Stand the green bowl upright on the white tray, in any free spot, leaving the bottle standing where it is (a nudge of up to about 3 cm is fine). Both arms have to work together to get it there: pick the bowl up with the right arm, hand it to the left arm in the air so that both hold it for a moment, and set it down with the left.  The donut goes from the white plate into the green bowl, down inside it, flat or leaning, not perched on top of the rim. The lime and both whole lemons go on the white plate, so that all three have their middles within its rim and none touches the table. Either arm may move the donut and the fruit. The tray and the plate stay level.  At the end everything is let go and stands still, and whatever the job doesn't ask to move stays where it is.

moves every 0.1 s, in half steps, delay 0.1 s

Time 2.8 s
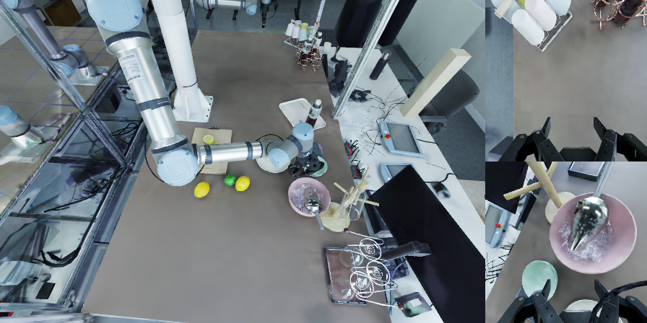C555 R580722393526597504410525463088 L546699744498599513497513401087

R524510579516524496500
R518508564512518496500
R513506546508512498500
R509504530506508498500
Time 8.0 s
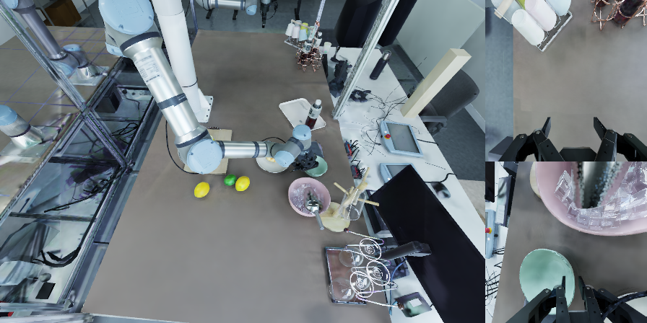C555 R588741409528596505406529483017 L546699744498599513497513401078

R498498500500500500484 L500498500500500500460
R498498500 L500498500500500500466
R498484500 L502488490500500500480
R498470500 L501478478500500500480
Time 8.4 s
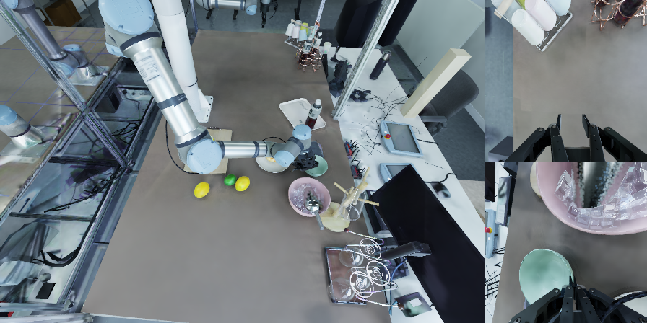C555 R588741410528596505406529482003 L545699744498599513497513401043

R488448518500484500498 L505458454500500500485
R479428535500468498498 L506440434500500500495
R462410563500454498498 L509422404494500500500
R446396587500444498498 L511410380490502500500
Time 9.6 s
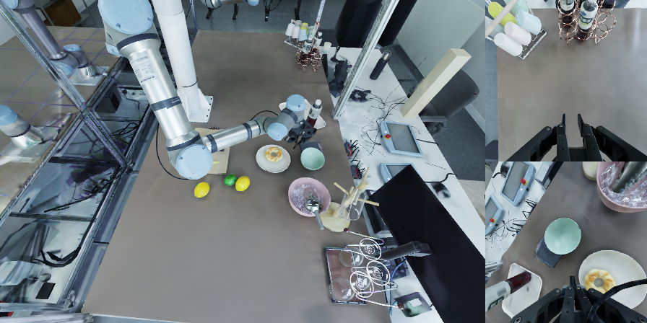C555 R571711438522596519429529436000 L548673707498600500496500400027

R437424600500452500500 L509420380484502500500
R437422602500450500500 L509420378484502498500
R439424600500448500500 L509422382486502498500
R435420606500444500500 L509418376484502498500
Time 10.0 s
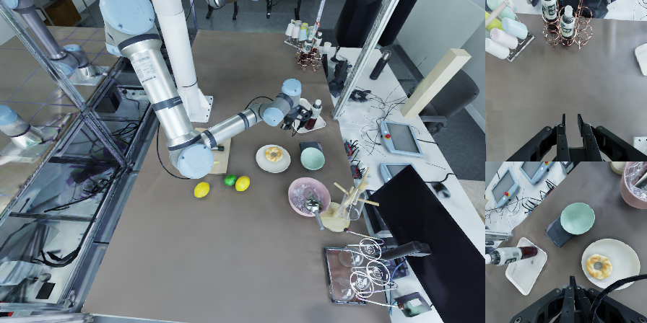C555 R563701451517596524444529422000 L549663692498600493495493400027

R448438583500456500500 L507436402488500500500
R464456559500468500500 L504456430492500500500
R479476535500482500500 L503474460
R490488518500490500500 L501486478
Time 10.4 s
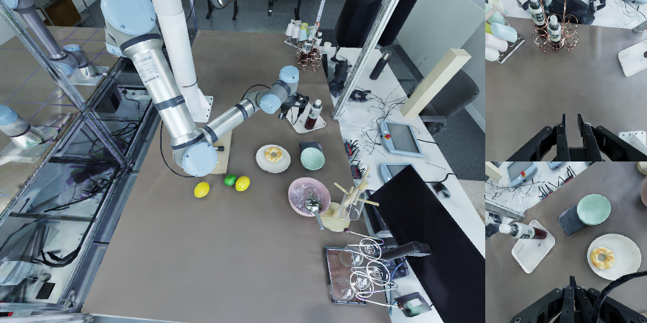C555 R557694460512596526459529413000 L550656681498599488495488401027

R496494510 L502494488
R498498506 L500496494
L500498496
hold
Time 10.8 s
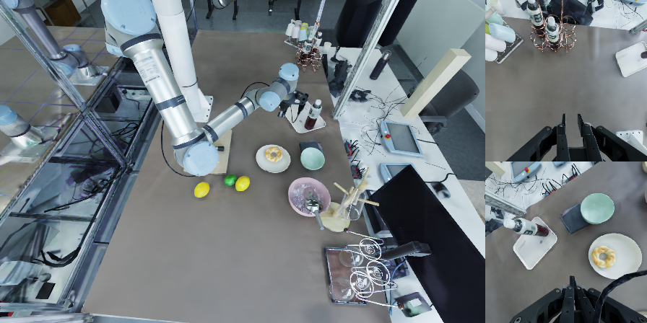C555 R557693461512596526461529413000 L550655679498599488495488401027

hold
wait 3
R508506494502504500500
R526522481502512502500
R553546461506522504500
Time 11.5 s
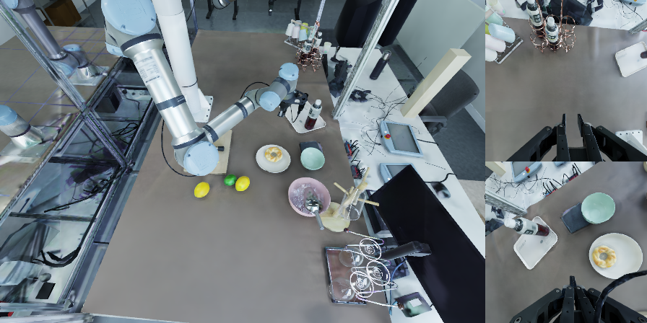C555 R557694461512596527460529413000 L550655679498599488495488401027

R580572434508536506500
R606596405512548506500
R619616377514558508500
R622630349516566510500
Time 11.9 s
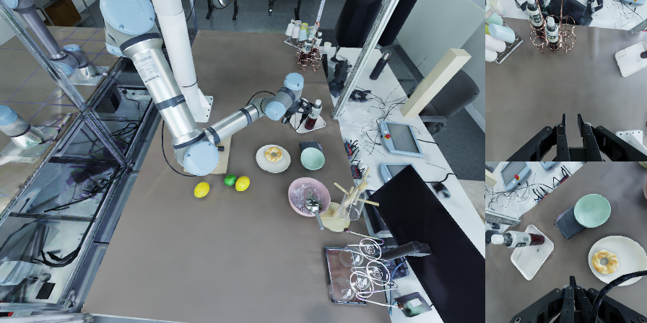C555 R567703453514595528447531421000 L550655679498599488495488401027

R615634327518570512500
R601632313520572511500
R581622312520568511500
R559606320518562510500
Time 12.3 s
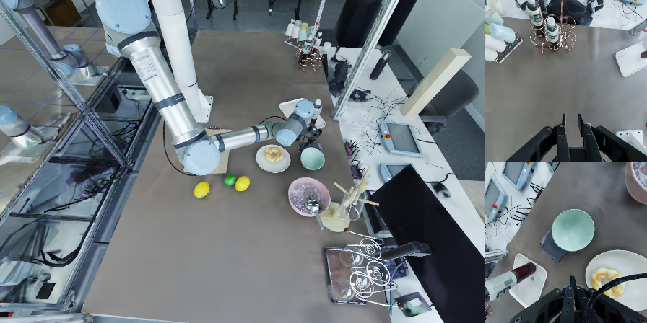C555 R582721430519593531423534446000 L550655679498599488495488401027

R540586345516552510500
R523562379512540508500
R514538420508526504500
R507520452504516502500
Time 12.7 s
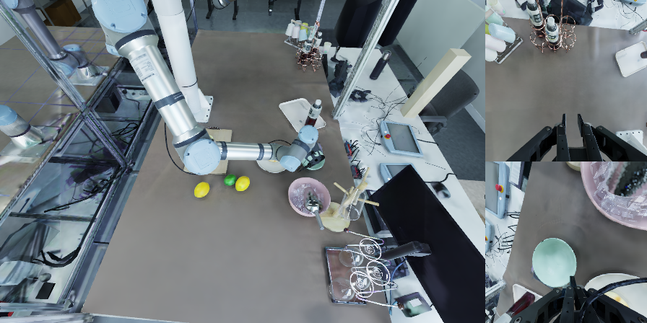C555 R585730415521592533414533462000 L550655679498599488495488401027

R505508474502508500500
R504502486
R504500490
R502498494
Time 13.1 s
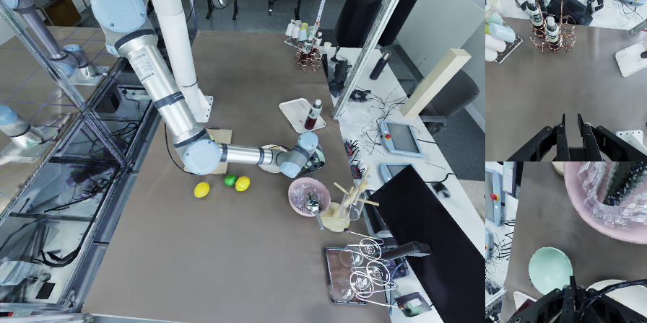C555 R585731413522592533413534464000 L550655679498599488495488401027

R502498494
hold
hold
hold
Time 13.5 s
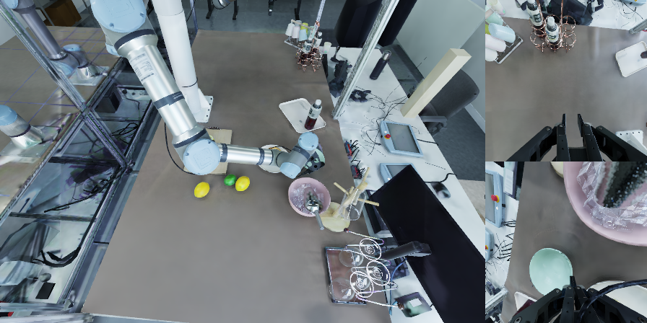C555 R586731413522592533413534465000 L550655679498599488495488401027

R500500500500500502530
R498500500500500502530
R500508504500500502530
R502514508498500502530
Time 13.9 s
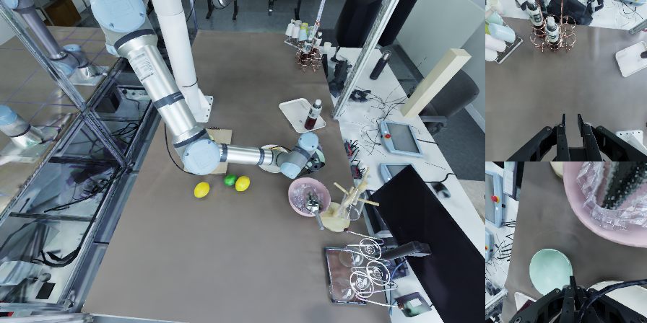C555 R585731412522592533413533465014 L550655679498599488495488401027

R504518512498498502517
R504520514
R504522516
R504522514
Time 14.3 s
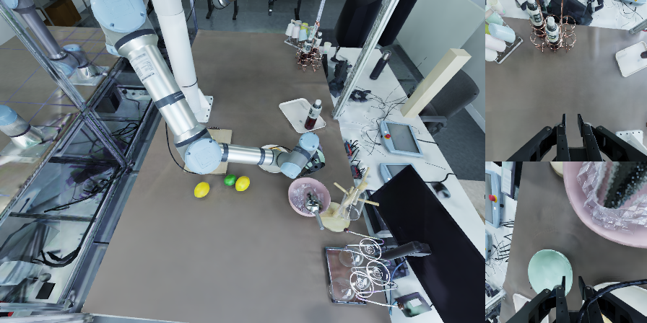C555 R586733413521592532412532464030 L550655679498599488495488401027

R504520514
R504520512
R502518512
R502516512
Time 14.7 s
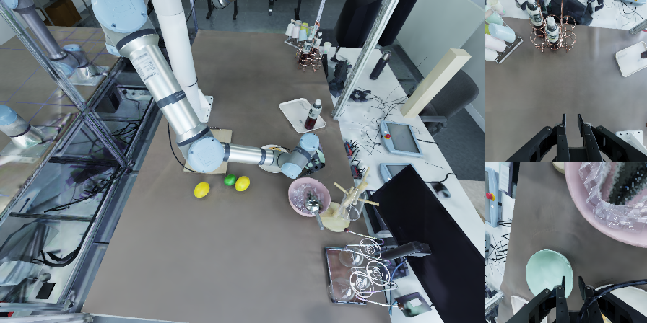C555 R587735414521592532412532464030 L550655679498599488495488401027

R502514512
R502514512
R502512510
R500512510
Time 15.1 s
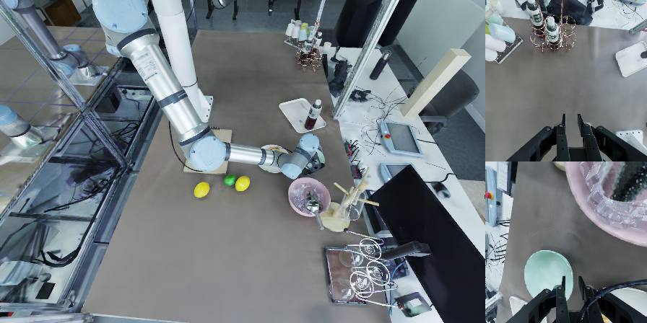C555 R587736414521592532412532464030 L550655679498599488495488401027

R500510510
R500510510
R500510510
R500510510
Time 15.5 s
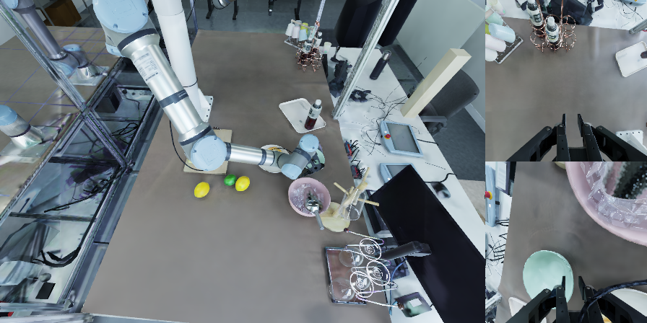C555 R587737415521592532412532464030 L550655679498599488495488401027

R500510510
R500510510
R502510510
R502510510
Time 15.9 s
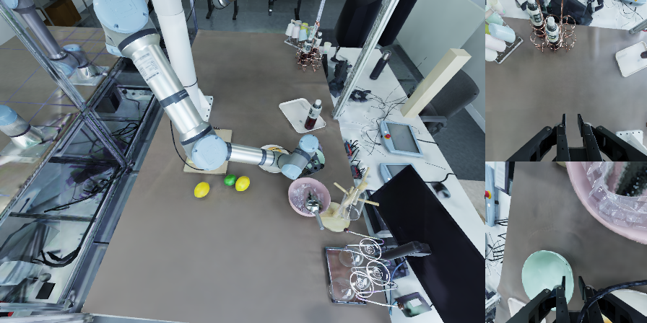C555 R587738415521592532412532464030 L550655679498599488495488401027

R502510510
R500508508
R500506508
R498504508
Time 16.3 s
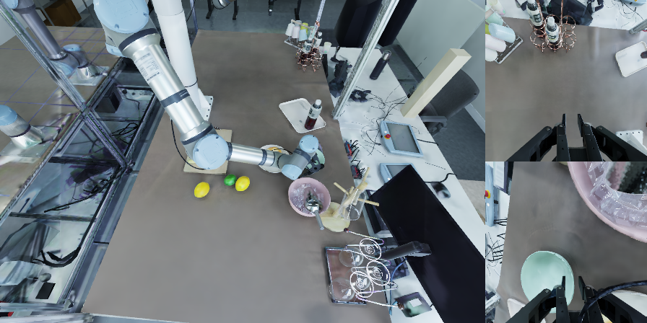C555 R588739415521592532412532464030 L550655679498599488495488401027

R498504506
R498502506
R500502506
R500502504
hold
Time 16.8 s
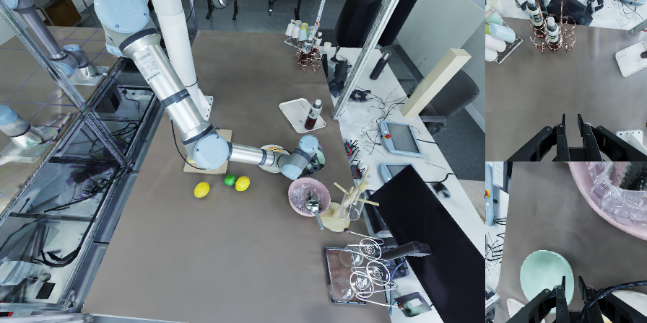C555 R588740416521592532413532464030 L550655679498599488495488401027

hold
hold
R500498500500500500470
R500498500500500500470
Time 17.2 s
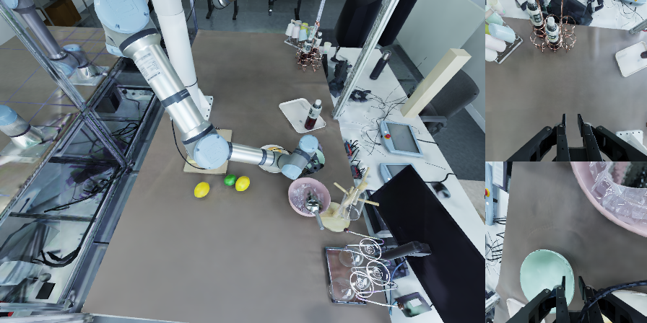C555 R588740416521592532413532464030 L550655679498599488495488401027

R500498500500500500470
hold
R500498500500500500483
hold
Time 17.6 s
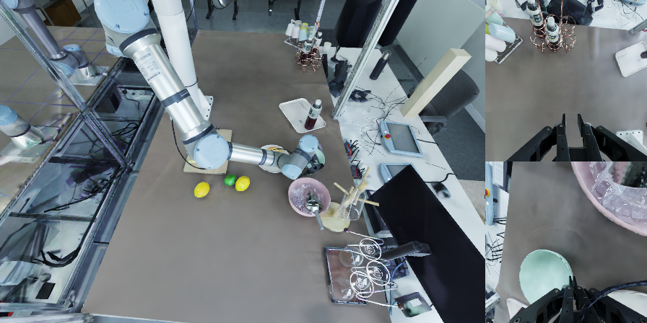C555 R588740416521592532413532464003 L550655679498599488495488401027

hold
R500498498
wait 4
R500484498
R500470500
R488446518498490498498
R479428539494478496498
R462410567492468494498
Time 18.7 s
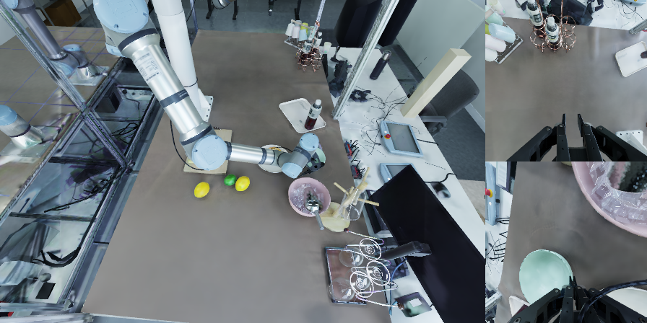C555 R587735417520592532413532462003 L550655679498599488495488401027

R446398591490460492498
R435392610490458492498
R427390622488454492498
R441418598492464494498
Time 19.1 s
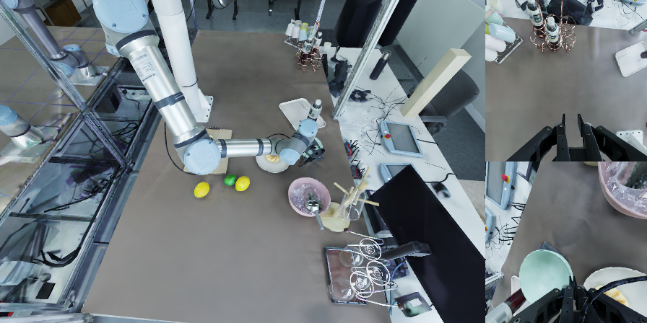C555 R580721430518593531423533445003 L550655679498599488495488401027

R439420602490464494498
R437418606490464494498
R431412618490460494498
R425404626490456492498
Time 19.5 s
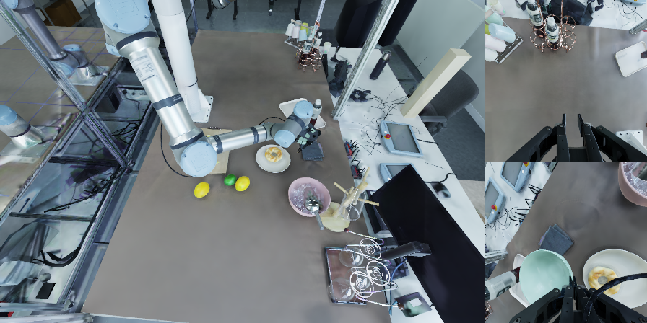C555 R573710442516594530434533433003 L550655679498599488495488401027

R419402632488454492498
R437426602492464494498
R437424606490464494498
R439426604490464494498
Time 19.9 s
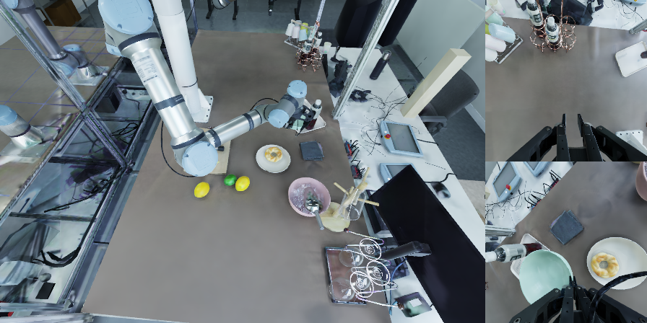C555 R565700455514595528447531421003 L550655679498599488495488401027

R437422610490460492498
R450438587492468494498
R464458561494476496498
R477476537498486498498
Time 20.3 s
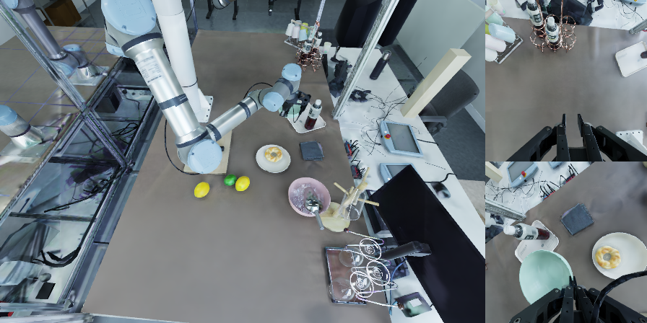C555 R559692466512596527458529414003 L550655679498599488495488401027

R487490520498492498498
R492496512
R496498510
R498500508
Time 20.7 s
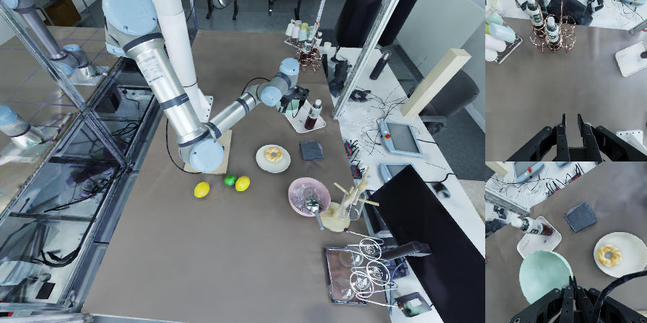C555 R558691467512596526461529413003 L550655679498599488495488401027

R500500504
R500502502
hold
hold
